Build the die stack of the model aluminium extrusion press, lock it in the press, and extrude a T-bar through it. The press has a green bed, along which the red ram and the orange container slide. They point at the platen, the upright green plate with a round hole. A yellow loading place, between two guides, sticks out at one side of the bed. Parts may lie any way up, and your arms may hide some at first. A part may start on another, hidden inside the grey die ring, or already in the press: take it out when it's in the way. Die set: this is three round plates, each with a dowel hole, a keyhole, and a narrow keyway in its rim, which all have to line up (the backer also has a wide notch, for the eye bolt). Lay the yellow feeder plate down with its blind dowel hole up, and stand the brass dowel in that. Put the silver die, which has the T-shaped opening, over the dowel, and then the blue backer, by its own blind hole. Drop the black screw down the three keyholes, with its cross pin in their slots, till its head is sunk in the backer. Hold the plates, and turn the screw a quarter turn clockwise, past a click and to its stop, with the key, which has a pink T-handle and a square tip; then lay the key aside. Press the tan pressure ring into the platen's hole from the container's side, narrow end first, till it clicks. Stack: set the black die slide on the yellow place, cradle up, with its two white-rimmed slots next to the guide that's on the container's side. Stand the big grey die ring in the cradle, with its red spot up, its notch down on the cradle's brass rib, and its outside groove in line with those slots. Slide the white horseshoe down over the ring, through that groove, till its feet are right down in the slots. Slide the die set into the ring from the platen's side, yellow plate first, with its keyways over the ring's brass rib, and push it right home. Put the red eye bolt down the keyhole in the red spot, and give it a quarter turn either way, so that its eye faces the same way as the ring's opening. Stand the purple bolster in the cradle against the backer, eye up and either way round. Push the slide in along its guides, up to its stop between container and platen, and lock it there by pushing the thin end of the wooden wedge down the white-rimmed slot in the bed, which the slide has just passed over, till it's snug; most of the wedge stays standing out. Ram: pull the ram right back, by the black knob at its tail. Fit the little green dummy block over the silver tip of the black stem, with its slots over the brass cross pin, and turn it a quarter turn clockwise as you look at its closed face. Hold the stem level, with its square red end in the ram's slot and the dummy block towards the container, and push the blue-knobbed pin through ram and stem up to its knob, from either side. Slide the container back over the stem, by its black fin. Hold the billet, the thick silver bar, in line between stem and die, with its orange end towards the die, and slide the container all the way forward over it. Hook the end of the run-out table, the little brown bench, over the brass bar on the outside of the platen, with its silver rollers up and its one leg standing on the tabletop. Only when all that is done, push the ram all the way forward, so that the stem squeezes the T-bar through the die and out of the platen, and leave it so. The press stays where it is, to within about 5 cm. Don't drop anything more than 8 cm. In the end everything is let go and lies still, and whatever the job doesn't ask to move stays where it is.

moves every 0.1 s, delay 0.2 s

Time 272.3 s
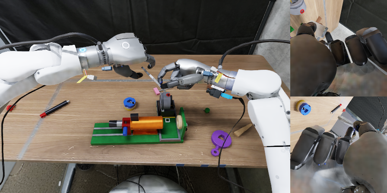C548 R510591347415539463530478407004e576605249 L498588361526582551573449545014e389574273

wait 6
R500500500500500499520
R500500500500500499520
R500500500500500500513
hold
hold
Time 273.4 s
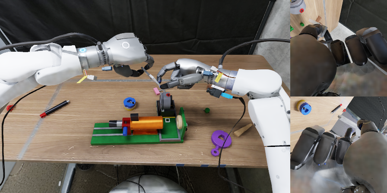C548 R511591347416539463530478407018e576605249 L498588361526582551573449545004e389574272

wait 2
R505498503
R511495505
R514494507e521492506
R513494507e525490505
R510499505
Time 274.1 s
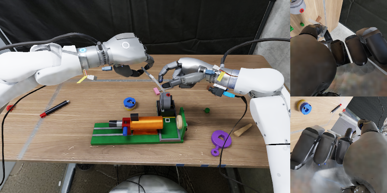C548 R513590348415538463531478407019e577604250 L498588361526582551573449545003e389574272

R507499504
R507498503
R508497503e517492503
R508496504e520490503
R506501503
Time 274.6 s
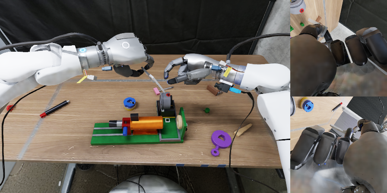C548 R517588350415538463530478407019e584601252 L498588361526582551573449545003e389574272

R503501501
hold
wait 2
R507504500499502507500
R514509499499504514500
R518515499497506517500 L509511509501507508499
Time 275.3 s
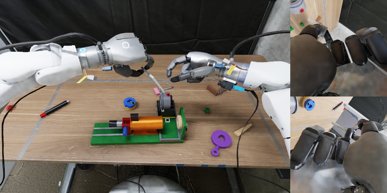C548 R519587351415538464530479407019e588600251 L498588361526582551573449545003e390574274

R518516498497506518500e490508479 L518522518502514515499
R519516498497506518500e491507482 L526524526503519519499
R518519498496506517500 L530524530504521520499
R517517498497506517500 L532522530504521520499
R517515498497506517500 L532521529503520520499
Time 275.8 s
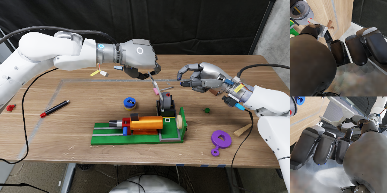C548 R528592350405510471528486405019e583603244 L505600367517585549590466527003e400569290

R511510499498504511500 L526517522502516515499
R503506499499502504500 L521515517502512512499
Re507498498 L511517509501506507499
Re509497498 L506518502500502502499
R499503499 L500513500e499498501
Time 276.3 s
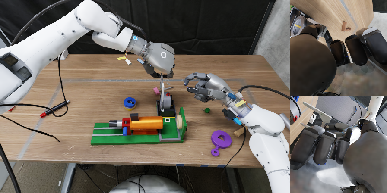C548 R534596349403492477524489404019e577605241 L516612378507586550600492500003e424554311

R499502499 L499508498e498496501
L497502501
L498500502
hold
hold
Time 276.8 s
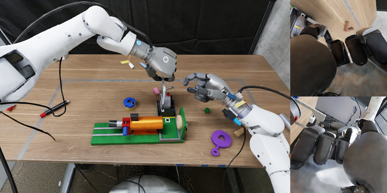C548 R534597349403492477524488404019e579605241 L517615378507587549600492498003e426553312

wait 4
L499501500
L499502499500499498499
L499502499500499497499
L499503498500499497499
L500502498
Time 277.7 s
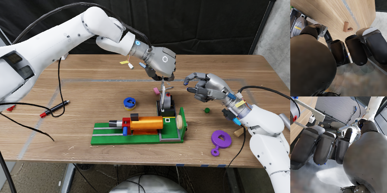C548 R533596349403492477524488404019e579605241 L517616379508586550600491499003e425553312

L501501498
L501500498
hold
hold
hold
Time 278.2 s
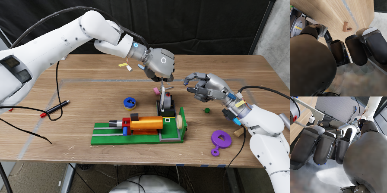C548 R533596349403492477524488404019e579605241 L516616378509586550599489500003e423555311

L501503500
L501506500
L501506499
L501506499
L501505500
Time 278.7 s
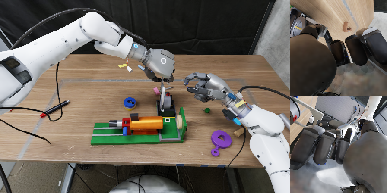C548 R533596349403492477524488404019e579605241 L516617378510586550599489500003e423555311

L500505500
L500506500
L500509499
L500500500
L500500500500500500500
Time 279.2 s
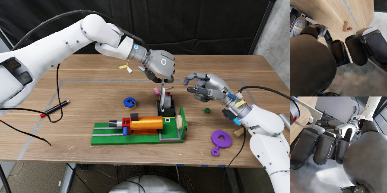C548 R533596349403492477524488404019e579605241 L517618379510586550599488500003e423556311

hold
hold
hold
hold
L500499500501499500500
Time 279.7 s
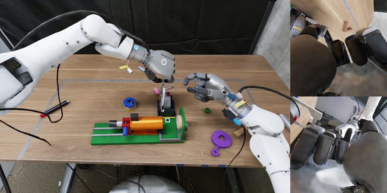C548 R533596349403492477524488404019e579605241 L517618379511586550599488500003e423556311

L500498499
L500498499
hold
hold
hold
L500499500500499499500
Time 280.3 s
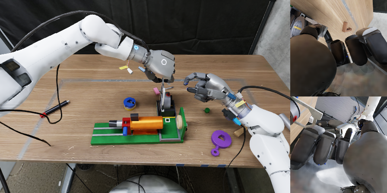C548 R533596349403492477524488404019e579605241 L517618378510585551599488501003e423556310

hold
L499501500500499498500
L499500500
hold
hold
hold
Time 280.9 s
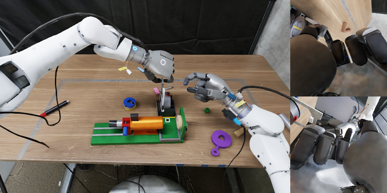C548 R533596349403492477524488404019e579605241 L517618378511585551599486502003e421557310

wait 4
L501500500
L501501500
hold
L501503500
L501504500
L501504500
L500504500
L500505500
L500506499
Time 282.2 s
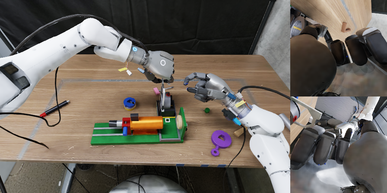C548 R533596349403492477524488404019e579605241 L517618379512585551599485502003e421558309

L500508499
L500509499
L500508499
L501507500
L501508500
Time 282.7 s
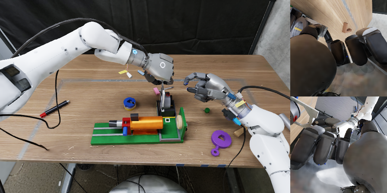C548 R533596349403492477524488404019e579605241 L517621378512585551599485502003e422559309

L500507500
L500507500
L500508500
L500507500
L500505500
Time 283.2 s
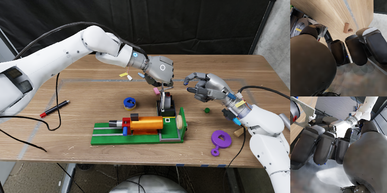C548 R533596349403492477524488404019e579605241 L517624378512585551599485502003e422560309

L500504500
L500505500
L500505500
L500507500
L500508500
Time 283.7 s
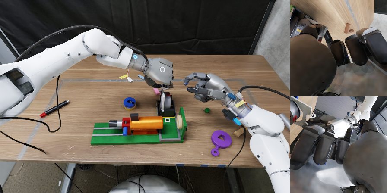C548 R533596349403492477524488404019e579605241 L517626378512585551599485502003e423560309

L500508500
L500507500
L500506500
L500505500
L500504500
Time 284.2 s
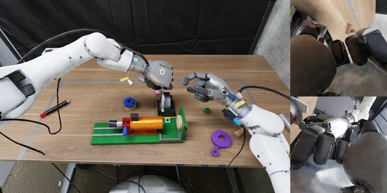C548 R533596349403492477524488404019e579605241 L517628378512585551599485502003e423561308

L500503500
L500503500
L500503500
L499503500
L500500500
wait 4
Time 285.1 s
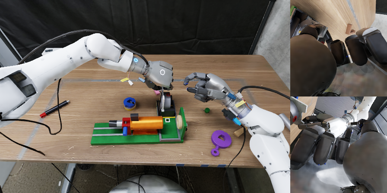C548 R533596349403492477524488404019e579605241 L517629379512585551599485502003e423561308

L500500500500500500524
L500500500500500500524
L500500500500500500513
hold
hold
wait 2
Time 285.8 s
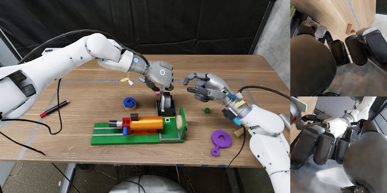C548 R533596349403492477524488404019e579605241 L517629379511585551599486502021e423561308

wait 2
L499490496
L499480493
L488478494500498495500
L477483496499495491500
R490508504503497491500 L459497498497490487500
R480516508507494482500 L452506499497488483500
R475517511511491478506e516488533 L445513499496486482500
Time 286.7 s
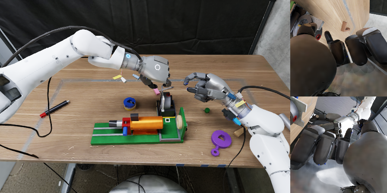C548 R533597349403495477524488404019e580604242 L512620376517585550597476506021e414563304

R473517513512491476506e516486536 L444514498495485482500
R471521514515490473511 L441514498495483482500
R469520514518489473509 L437515498495481481500
R468518516520489474511 L434517496494480481500
R468516516521489475508 L432519496494479481500
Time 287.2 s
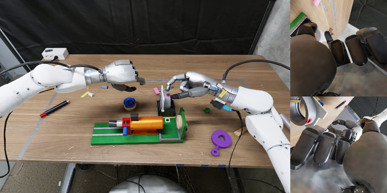C548 R520610353415541466535494406030e585599256 L488622377533579552578446532021e396571285

R469516515522488475510 L430519497494477482500
R469516514523488476508 L430519496493476482500
R468515514524487477510 L432518495493476483505
R466514512524487478508 L433519494492476484505
R464513511524486479510 L434517495492476485500
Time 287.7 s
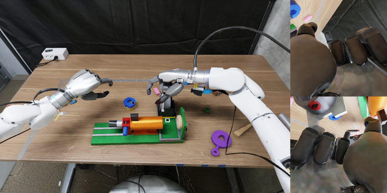C548 R506623360453585477553507415046e583593272 L456626378540571559536429561022e387576265

R463513510524485480508 L434516495492476486500
R464512509523486480510 L435515495492476486500
R465511508522486481507 L437513495492475487500e500508468
R467510507521486483508e486492516 L438512495492475488500e502508468
R469511506519487484506 L438510495492475486500
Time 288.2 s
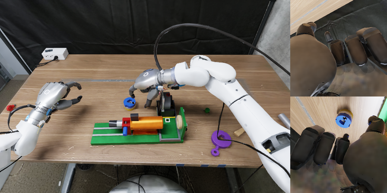C548 R492634367494599510574511434061e576589282 L422632378532569565486436575025e384578251

R472511505518488484500 L438511495491475487505
R471510504517488485500 L440509497491476488505
R472509504515489486500 L441508498491477489500
R474509504514490487500 L441507499491477490500
R482504501509494493500 L443505500491477490500
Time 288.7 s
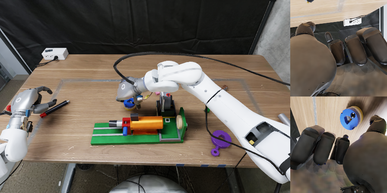C548 R481642371519589543589504454067e569587287 L390637378518574565440456567029e384580240

R489499498502497499500 L445503500491478490500
R496497500 L447502502491480491500
R497497501 L449499504492481492500
R497498500 L453498504493482493500e504504518
R497498500 L455499504494484493500
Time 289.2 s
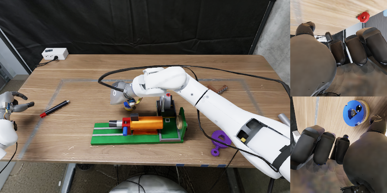C548 R477644372523582552592499460067e566586290 L361643377508583555412480544029e385581241

R497498500 L457500504494485493500
R498499500 L457499504493485493500
L460498505494486494500
L462498506495487494500
L478497505497492496500
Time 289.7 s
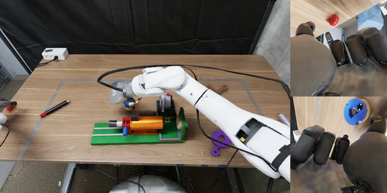C548 R476644372523582552592500461067e565586290 L339645377504590544402496519029e387581252

L493495505
L500498503
hold
hold
hold
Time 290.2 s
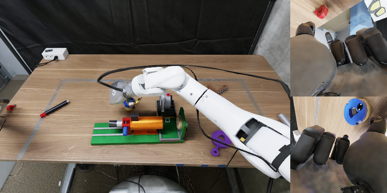C548 R476644372523582552592500461067e565585290 L331644379504591541401500510029e388579260

hold
R503506508501501500500 L501510501500501500500
R506510514 L501517501
R507511513 L502518500
R505509510 L501514501500501500500
R504507509 L500511502
R504506508 L500509501
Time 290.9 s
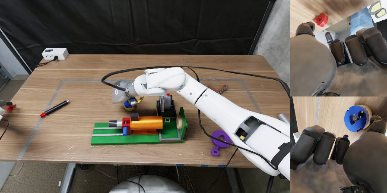C548 R478647376523582553592500460067e565585291 L332650379505591540401500511029e389581261

R503505507 L500507501
R502503504 L500504501
R502503504 L500504500
R502504505 L500505501
R503505506 L500507501
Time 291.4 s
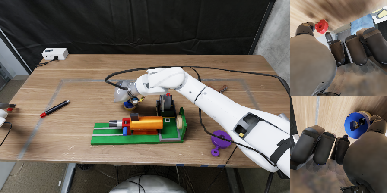C548 R479649379523582553592500460067e564583292 L332654379505591540401501512029e391582262

R502504505 L500505501
R501502503500501500479 L500502501500501500469
R500501501501501500479 L500500501500501500469
R500501499500500499493
R500501499500500499494 L498499499
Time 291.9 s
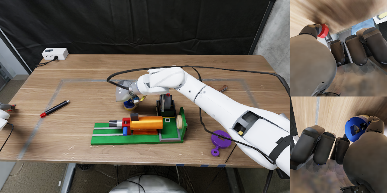C548 R480651381523582553591501459056e564582293 L332656380506591540401501513004e392583263

R500500499500500500494
R500501499500500500494
R501501500500500500504
hold
hold
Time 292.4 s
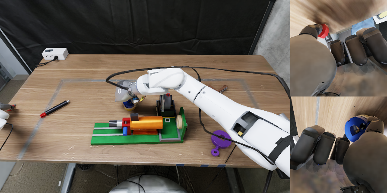C548 R480651381523582553591500459055e564583293 L332656380506591540401501513004e391582263

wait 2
R501493500 L501492500
R501485500 L501484500
R504474503 L506476502500501501499
R508466507500501502500 L512474502500502500499
R518460514499503504500 L531479503501507500499
R525458518498504506500 L545484502501510500499
R533458520496506508500 L556492501500512500499
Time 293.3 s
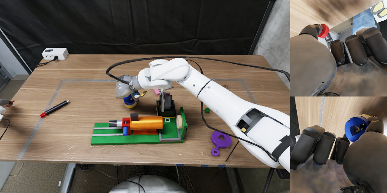C548 R482642380522583551591501459055e566581294 L336647380507591540401501515004e388580259

R536458519494508510500 L559494502500512500499
R542459517492510514500 L563496502500512500499
R546460516490512517500 L564496503500513500499
R552466513487515519500 L565498503500514500499
R553471510486516521500 L565498503500513500499
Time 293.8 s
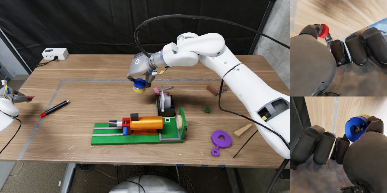C548 R497622386510592538584513448055e576577295 L364642381515591539406501535004e386580252

R552479506485517523500 L565500503500513499499
R550486502483518524500 L565500504501513499499
R547495498482518524500e523510477 L565499504501513500499
R544500495482518524500e521513473 L566499505501513499499
R541510491483517523500 L567500505501513499499
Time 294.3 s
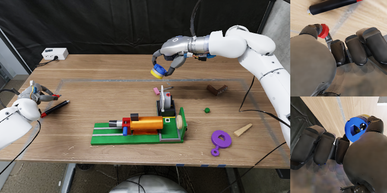C548 R519608388476596514558525422055e587578288 L396642382523591535417500555004e387581251

R536515487483516523500 L566500505501513499499
R531525482482516524500 L568501505501514499499
R527530479482517524500 L567501506501514499499
R517538476484515521500 L568502506501513499499
R507540474486512519500 L568502506501513499499
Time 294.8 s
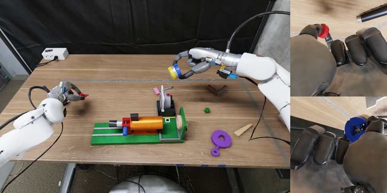C548 R536611384438579500522517404055e592587273 L427643384531591529431500573004e390584256

R498542475489509515500 L567504506500513498499
R494542477492507512500 L565505506500513499499
R491538480495505508500 L563505507501512499499
R491533483496503506500 L562506506501512499499
R493526490498501504500 L558508505501511499499
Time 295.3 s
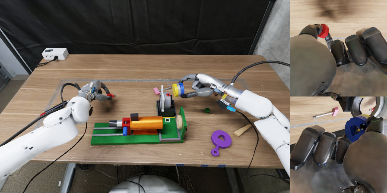C548 R538630373420560500501502400055e589597258 L459646385538590522450500586003e398588264

R495524496 L555509505501510499499
R497511501 L547511505500509499499
R498500502 L541512504500508500499
R498497501 L523507504501504500499
R497498501 L510501502
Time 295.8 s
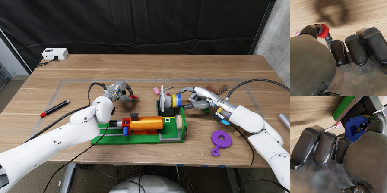C548 R537642370418557500499499400055e586599257 L485651386542590515466500594003e407591273

R497498501 L501499502
R497497501 L501499502
R498498500 L501498501
L502498501
L502498501
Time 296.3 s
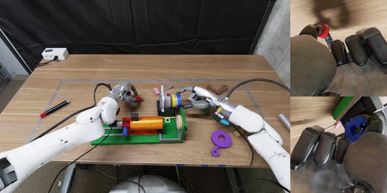C548 R536642370418557500499499400055e585599257 L489653387542589515468499595003e410592274

hold
hold
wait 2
L500503500
L500506500
L500508499
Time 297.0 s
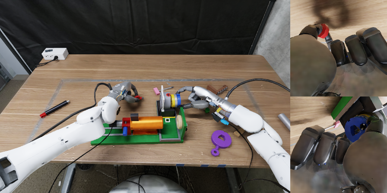C548 R536641370417556500500499400055e585599257 L489652387542589515468499595003e411592275

L500509499
L500509499
L500508498
L500507498
L500506498
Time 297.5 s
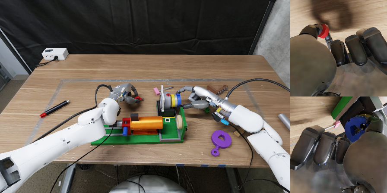C548 R536641370417556500500500400055e585599257 L489655387542589516468499595003e412593275

L499506499
L500505499
L500505499
L500500500
hold
